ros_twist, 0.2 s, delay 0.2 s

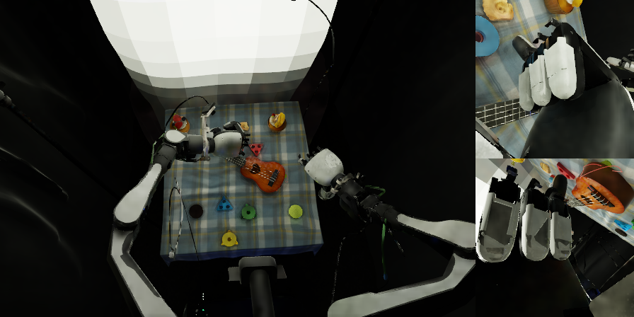R 403 -220 67, 2 42 -91, -87 -44 -22, 93, tips 37 135 71, 40 13 87, 26 79 3, 39 82 -12, 57 74 -22. L 584 36 44, 54 -10 -83, -22 -97 -3, 54, tips 21 -113 83, 23 -36 89, 19 -76 14, 35 -76 4, 52 -75 -7. Camera 71 33 1095, 37 -2 -93, -6 -100 -1

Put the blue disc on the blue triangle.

right_twist: {linear: {x: 0.000, y: 0.000, z: 0.000}, angular: {x: 0.00, y: 0.00, z: 0.00}}
right_gripper: {position: 0.093}
right_thumb: {thumb_x: 0.000, thumb_y: 0.000, thumb_z: 0.000}
right_index: {index_x: 0.000, index_y: 0.000, index_z: 0.000}
right_middle: {middle_x: 0.000, middle_y: 0.000, middle_z: 0.000}
right_ring: {ring_x: 0.000, ring_y: 0.000, ring_z: 0.000}
right_little: {little_x: 0.000, little_y: 0.000, little_z: 0.000}
left_twist: {linear: {x: 0.003, y: -0.001, z: -0.004}, angular: {x: 0.00, y: 0.00, z: 0.00}}
left_gripper: {position: 0.060}
left_thumb: {thumb_x: 0.000, thumb_y: 0.000, thumb_z: 0.000}
left_index: {index_x: 0.000, index_y: 0.000, index_z: 0.000}
left_middle: {middle_x: 0.000, middle_y: 0.000, middle_z: 0.000}
left_ring: {ring_x: 0.000, ring_y: 0.000, ring_z: 0.000}
left_little: {little_x: 0.000, little_y: 0.000, little_z: 0.000}
